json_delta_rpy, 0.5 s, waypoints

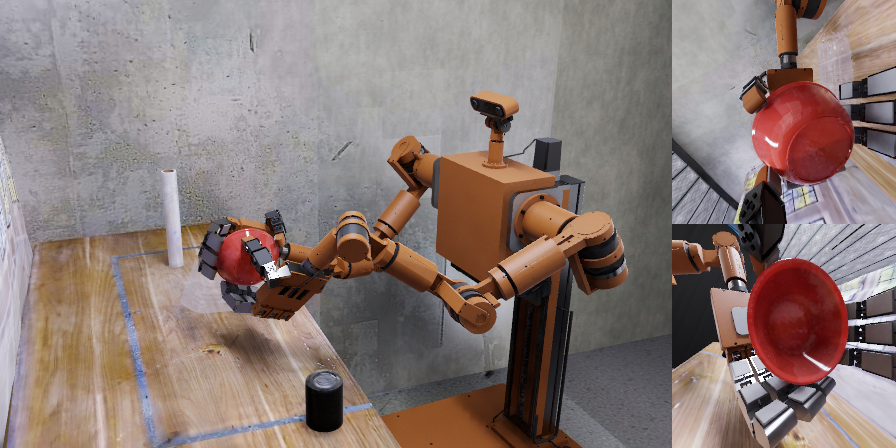R 688 -29 244, -10 99 -3, -86 -7 50, 87, tips -125 -30 148, -202 -145 115, -178 -174 112, -145 -196 106. L 716 -14 240, 5 -79 61, -29 -60 -75, 113, tips -130 43 141, -208 171 111, -180 199 111, -152 224 99. Base. Camera 1181 1526 899, -39 -86 -34, -91 41 0

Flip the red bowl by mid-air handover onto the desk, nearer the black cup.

{"right": {"position": {"x": 1.3, "y": -1.2, "z": -0.4}, "rotation": {"roll": -0.4, "pitch": 0.0, "yaw": -0.3}, "grip": 0.75, "thumb": {"thumb_x": -0.3, "thumb_y": -0.1, "thumb_z": -0.1}, "index": {"index_x": 3.1, "index_y": 2.0, "index_z": 1.5}, "middle": {"middle_x": 2.2, "middle_y": 1.2, "middle_z": 2.6}, "ring": {"ring_x": -0.2, "ring_y": -0.7, "ring_z": 2.0}}, "left": {"position": {"x": -0.7, "y": 0.3, "z": 0.2}, "rotation": {"roll": -0.3, "pitch": 0.0, "yaw": 0.1}, "grip": 0.71, "thumb": {"thumb_x": 1.4, "thumb_y": -4.4, "thumb_z": 2.6}, "index": {"index_x": 8.7, "index_y": -9.3, "index_z": -6.8}, "middle": {"middle_x": 18.0, "middle_y": -17.2, "middle_z": 2.3}, "ring": {"ring_x": 29.0, "ring_y": -27.6, "ring_z": 14.2}}}
